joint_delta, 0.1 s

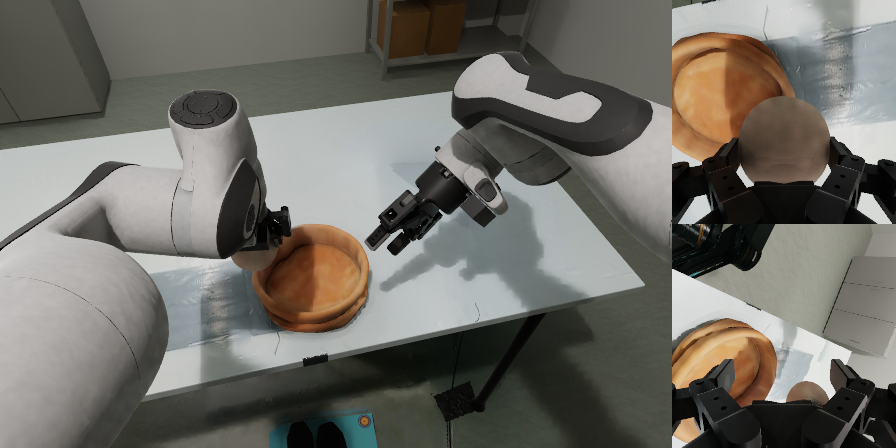R joints -10 23 6 -93 43 94 92, 611 -128 217, -19 73 -66, -36 57 74, 85. L joints -7 21 -9 -97 6 132 127, 697 76 186, 25 -4 -97, 17 99 0, 73. Camera 198 46 756, 66 -15 -74, -23 -97 0

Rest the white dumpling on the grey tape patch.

R489550511533570494525500 L500500500500500500500460
